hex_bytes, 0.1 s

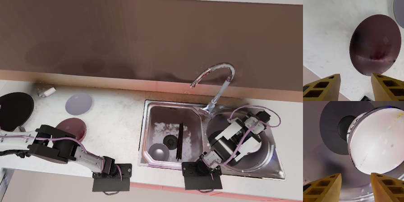R 481 883 323, 20 98 8, 90 -21 37, 39. L -538 775 260, 8 91 40, 62 -36 70, 40. Camera 1145, 0 84 54, 100 1 0

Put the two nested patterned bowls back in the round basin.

7FE8048007F9802801933800800800800800800931
